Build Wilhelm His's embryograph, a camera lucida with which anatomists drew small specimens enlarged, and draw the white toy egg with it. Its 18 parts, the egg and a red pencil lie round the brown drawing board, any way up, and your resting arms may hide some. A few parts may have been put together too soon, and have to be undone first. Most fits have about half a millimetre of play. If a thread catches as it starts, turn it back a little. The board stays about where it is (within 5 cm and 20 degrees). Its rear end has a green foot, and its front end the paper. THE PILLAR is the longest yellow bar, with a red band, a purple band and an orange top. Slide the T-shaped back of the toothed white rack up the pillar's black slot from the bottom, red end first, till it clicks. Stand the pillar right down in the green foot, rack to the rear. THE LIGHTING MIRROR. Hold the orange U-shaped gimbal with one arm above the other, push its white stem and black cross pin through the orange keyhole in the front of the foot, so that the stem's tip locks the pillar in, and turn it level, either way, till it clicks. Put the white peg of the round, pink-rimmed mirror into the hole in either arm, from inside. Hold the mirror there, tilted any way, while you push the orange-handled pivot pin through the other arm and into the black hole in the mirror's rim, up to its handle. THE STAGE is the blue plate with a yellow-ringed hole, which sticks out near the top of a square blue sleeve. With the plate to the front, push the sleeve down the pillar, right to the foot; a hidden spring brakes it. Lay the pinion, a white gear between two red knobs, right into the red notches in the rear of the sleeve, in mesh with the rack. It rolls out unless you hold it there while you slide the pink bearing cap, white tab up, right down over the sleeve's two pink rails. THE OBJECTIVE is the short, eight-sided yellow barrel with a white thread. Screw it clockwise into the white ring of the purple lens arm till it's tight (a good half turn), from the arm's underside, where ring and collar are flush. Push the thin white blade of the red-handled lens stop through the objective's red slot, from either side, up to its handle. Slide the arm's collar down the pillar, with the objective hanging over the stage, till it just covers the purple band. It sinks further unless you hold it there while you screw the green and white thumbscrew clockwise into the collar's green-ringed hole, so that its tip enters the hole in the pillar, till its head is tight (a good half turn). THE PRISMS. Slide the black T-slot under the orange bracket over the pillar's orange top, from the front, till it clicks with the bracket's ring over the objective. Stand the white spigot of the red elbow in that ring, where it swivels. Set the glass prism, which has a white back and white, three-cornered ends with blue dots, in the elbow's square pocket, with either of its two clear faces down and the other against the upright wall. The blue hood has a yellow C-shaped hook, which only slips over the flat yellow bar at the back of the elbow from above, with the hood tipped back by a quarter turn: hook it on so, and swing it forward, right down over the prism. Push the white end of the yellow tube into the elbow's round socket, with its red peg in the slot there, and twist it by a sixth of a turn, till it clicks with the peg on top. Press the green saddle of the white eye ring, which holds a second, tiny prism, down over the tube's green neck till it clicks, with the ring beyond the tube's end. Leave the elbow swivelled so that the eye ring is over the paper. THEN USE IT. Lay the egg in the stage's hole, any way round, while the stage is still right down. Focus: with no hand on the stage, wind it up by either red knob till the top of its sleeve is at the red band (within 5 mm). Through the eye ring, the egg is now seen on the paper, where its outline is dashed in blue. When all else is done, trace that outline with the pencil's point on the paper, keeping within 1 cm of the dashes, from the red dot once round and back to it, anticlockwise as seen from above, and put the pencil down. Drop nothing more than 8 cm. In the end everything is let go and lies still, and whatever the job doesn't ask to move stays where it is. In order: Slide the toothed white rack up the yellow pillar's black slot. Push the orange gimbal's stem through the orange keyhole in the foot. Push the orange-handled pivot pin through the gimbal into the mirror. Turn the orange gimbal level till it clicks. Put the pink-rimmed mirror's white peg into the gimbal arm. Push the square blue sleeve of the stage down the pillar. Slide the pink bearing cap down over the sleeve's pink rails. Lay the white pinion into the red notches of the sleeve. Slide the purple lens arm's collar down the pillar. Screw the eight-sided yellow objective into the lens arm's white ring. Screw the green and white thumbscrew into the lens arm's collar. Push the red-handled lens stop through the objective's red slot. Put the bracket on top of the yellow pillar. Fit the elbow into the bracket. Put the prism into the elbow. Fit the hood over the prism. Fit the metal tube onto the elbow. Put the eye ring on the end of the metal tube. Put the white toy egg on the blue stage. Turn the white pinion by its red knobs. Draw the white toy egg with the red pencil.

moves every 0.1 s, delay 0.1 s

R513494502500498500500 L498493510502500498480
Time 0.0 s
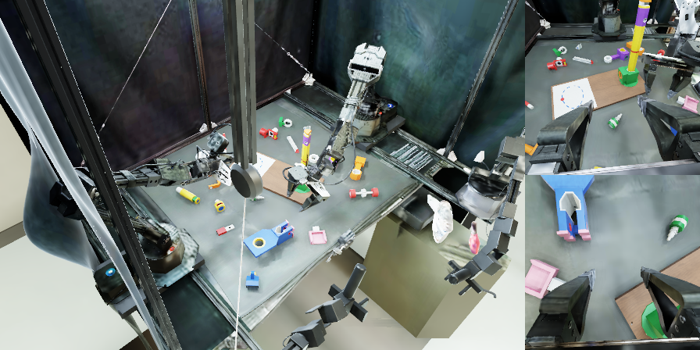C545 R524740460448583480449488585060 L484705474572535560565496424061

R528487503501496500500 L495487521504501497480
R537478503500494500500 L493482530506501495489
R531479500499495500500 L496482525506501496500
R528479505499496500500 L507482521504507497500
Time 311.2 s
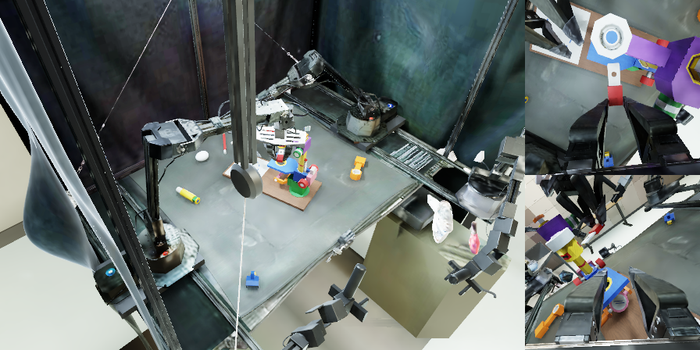C545 R501715496543501409421550464027 L512704477504597523599499484019

R495489495491501502500 L499497501
R494489495491501502500
R495488495492500502500
R497486497494500502500
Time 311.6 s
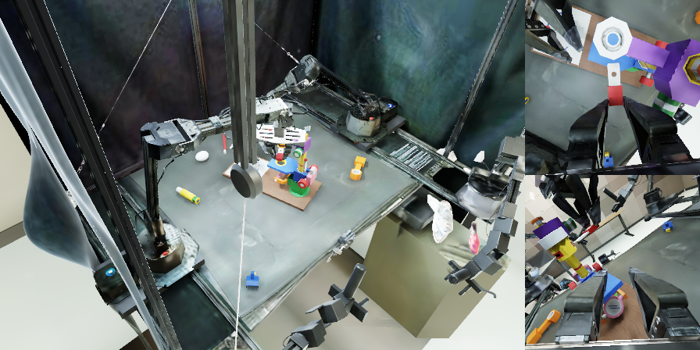C545 R499717495541492409422549461027 L512703477505597524599499484019

R498485499496500503500
R499484499497500504500
R499484500498500505500
R500484500498499504500
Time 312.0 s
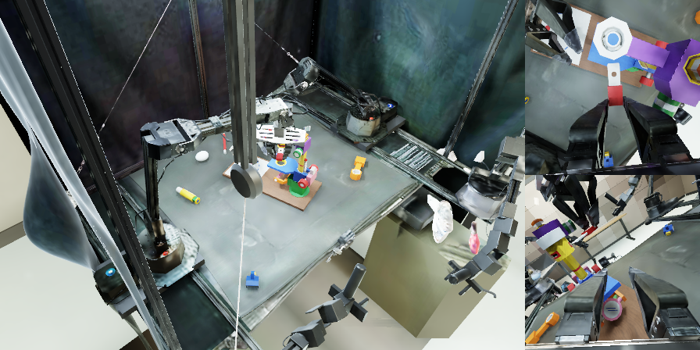C545 R499718494540489409423549460027 L512703477505597524599499484019

R499484500498499504500
R499485499499500504500
R500488499499500503500
R500491499
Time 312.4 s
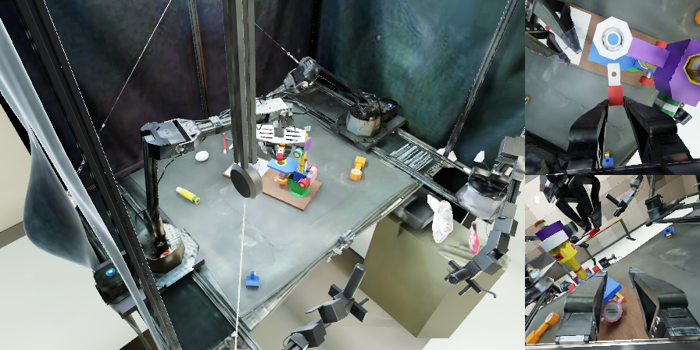C545 R499716494541489409422547459027 L512703477505597524599499484019

R500495500
R500497501
hold
hold
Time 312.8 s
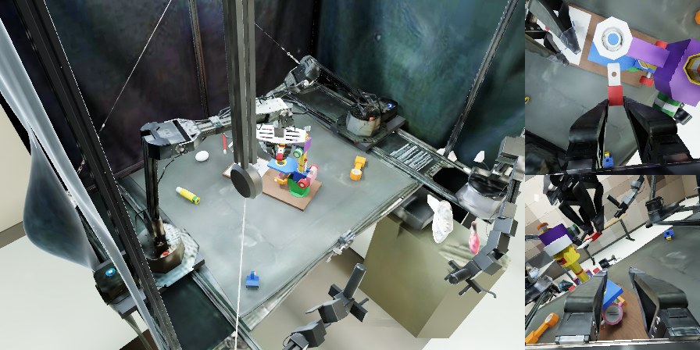C545 R499714494541489409421546459027 L512703477505597524599499484019

hold
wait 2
L500500503
L501500504501499499490
L500500506
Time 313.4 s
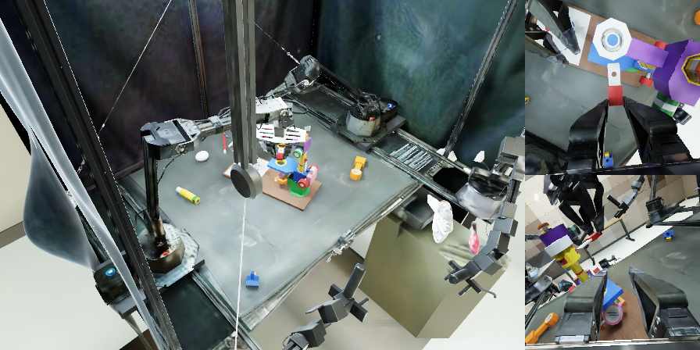C545 R499714494541489409421545459027 L512702478505597524599499484019

L500501506
L501501506
L501502505
L501503505
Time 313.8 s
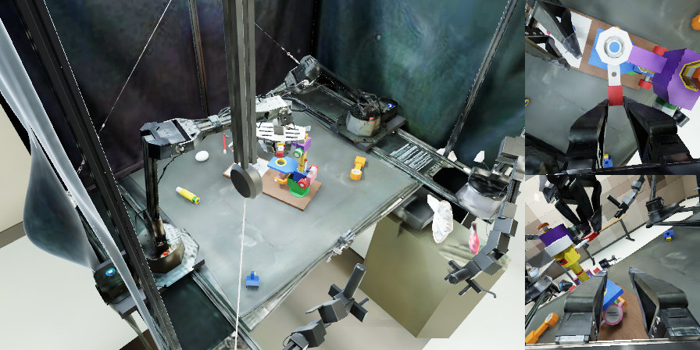C545 R499714494541489409421545459027 L512701479506597525599498485019

L500506505
L501505505
L500506506
L501506505
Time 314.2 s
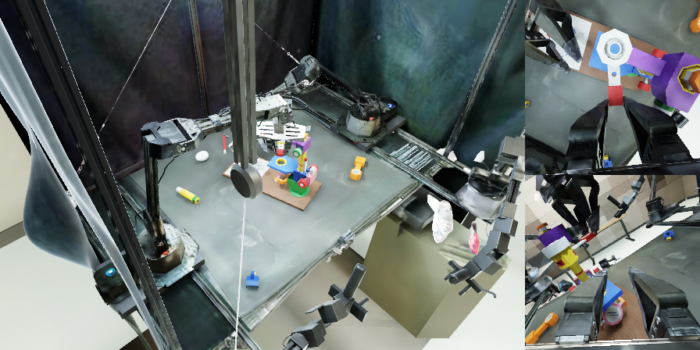C545 R499714494541489409421545459027 L513701481506596526599497485018

L500506505
L499505505
L499505505
L499505505
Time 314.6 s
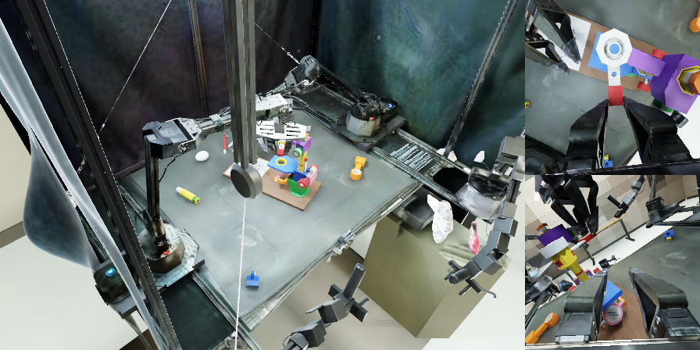C545 R499714494541489409421545459027 L513701481506597525599498484019

L499504505
L499505505
L499504505
L498503505
hold
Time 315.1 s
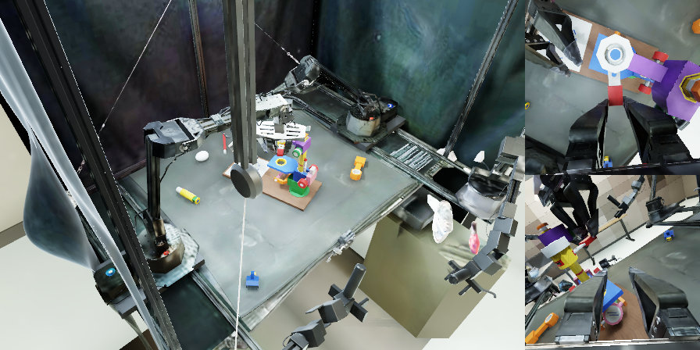C545 R499714494541489409421545459027 L513702482506597525599498485019

L500500498
L500500498
L500500498
L500500498
L501500498
L500500498
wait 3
L500500503500502500490
L499500509
L500500512501503500490
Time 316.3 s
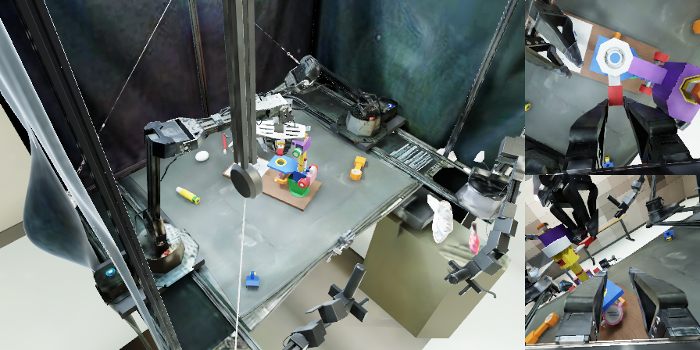C545 R499714494541489409421545459027 L513702483506597525599498484019

L500500513
L500500510500501500490
L500500508
L500499508
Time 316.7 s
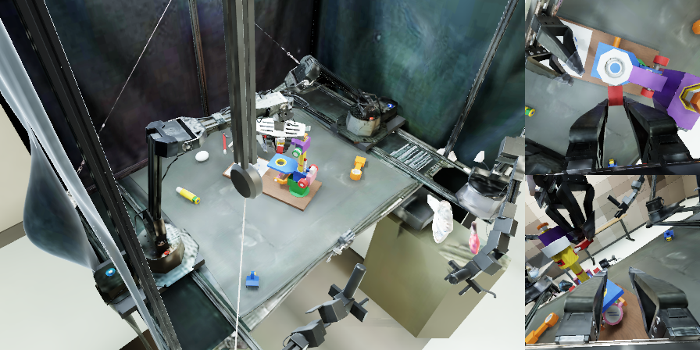C545 R499714494541489409421545459027 L513702486506597525598499480019

L500499508
L500499507500500499490
L499500507
L499500507
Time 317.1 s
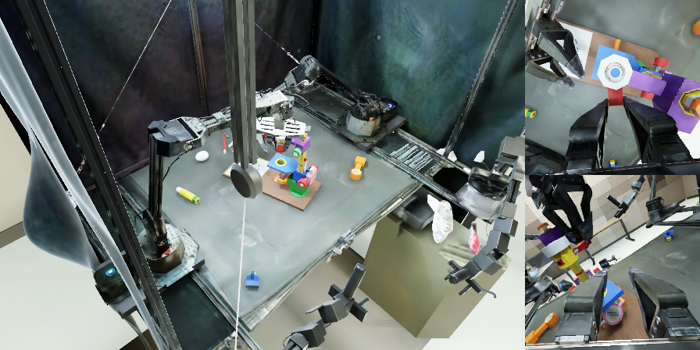C545 R499714494541489409421545459027 L513702487506597525598500480019

L500500508
L500500507
L500500507
L500499507
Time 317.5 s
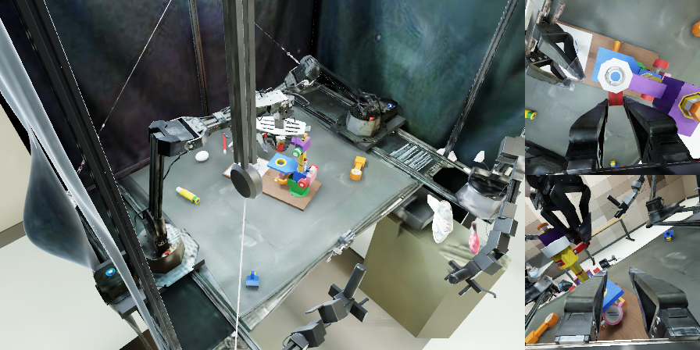C545 R499714494541489409421545459027 L513702488506597525598499479019

L499500505
L499499504
L499500504
L499500504
L499499504
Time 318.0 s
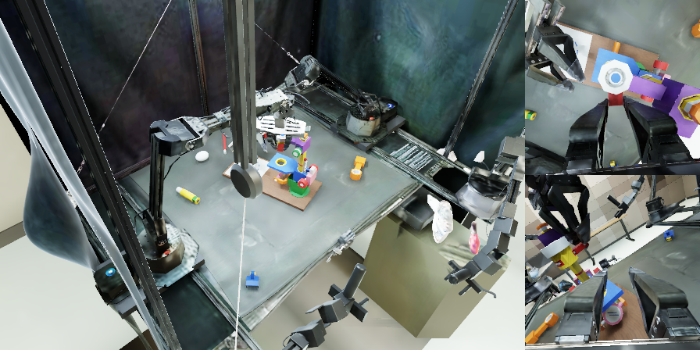C545 R499714494541489409421545459027 L513702488506597525598499479019

L499500503
L499499503
L499499503
L498500503
L498500503
L499500503
L499500502
L499500502
L499500502
L499500502
L499500502
L499500502
L499500502
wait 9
L499499502
L500499502
L500499502
L499499502
